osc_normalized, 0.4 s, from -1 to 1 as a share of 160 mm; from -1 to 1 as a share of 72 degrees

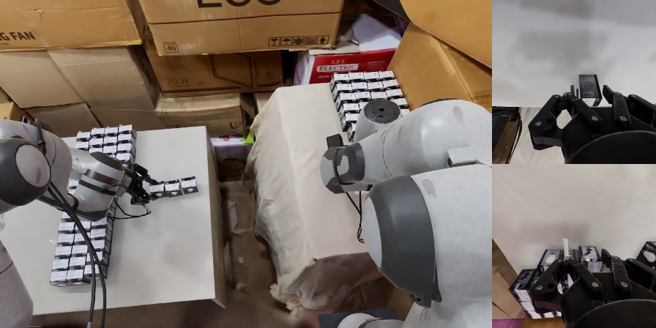R 427 -394 250, -1 -21 -98, 100 -5 0, 53. L 521 267 37, 4 -50 -86, 100 8 -1, 60. Camera 71 -22 1136, 43 -4 -90, -8 -100 0

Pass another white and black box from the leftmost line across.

[0.004, -0.003, 0.002, 0.003, 0.000, -0.001, 1.00, 0.001, 0.003, 0.002, 0.000, 0.000, 0.000, -0.37]
